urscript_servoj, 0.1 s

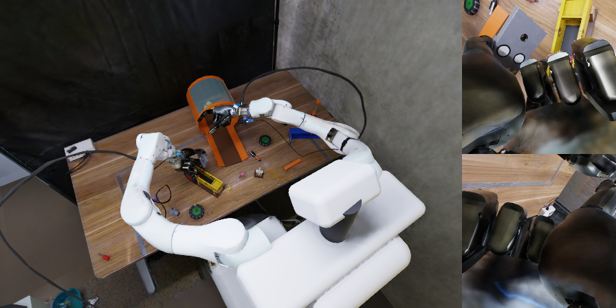R joints -16 -44 -42 -106 25 -31 18, 601 33 281, -10 96 -27, -96 -2 28, 94, tips 23 -106 246, 22 -222 245, 32 -137 143, 51 -142 133, 63 -143 118. L joints -17 50 76 -85 -91 73 1, 540 101 177, -22 -90 -38, 6 38 -92, 46, tips -45 139 236, -46 195 237, -17 148 143, 1 156 132, 19 160 122. Camera -127 333 1249, 48 -28 -83, -50 -86 0
servoj([-0.2745, -0.7739, -0.7305, -1.8543, 0.4318, -0.5328, 0.3065]) # right
rq_move(0) # right
set_thumb([0.023, -0.106, 0.246]) # right
set_index([0.022, -0.222, 0.245]) # right
set_middle([0.032, -0.137, 0.143]) # right
set_ring([0.051, -0.142, 0.133]) # right
set_little([0.063, -0.143, 0.118]) # right
servoj([-0.2899, 0.8643, 1.3236, -1.4887, -1.5925, 1.2655, 0.0217]) # left
rq_move(131) # left
set_thumb([-0.045, 0.139, 0.236]) # left
set_index([-0.046, 0.195, 0.237]) # left
set_middle([-0.017, 0.148, 0.143]) # left
set_ring([0.001, 0.156, 0.132]) # left
set_little([0.019, 0.160, 0.122]) # left

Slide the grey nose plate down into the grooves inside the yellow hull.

servoj([-0.2754, -0.7768, -0.7290, -1.8546, 0.4343, -0.5335, 0.3075]) # right
servoj([-0.2615, 0.8615, 1.3477, -1.4991, -1.6448, 1.1797, -0.1322]) # left
rq_move(255) # left
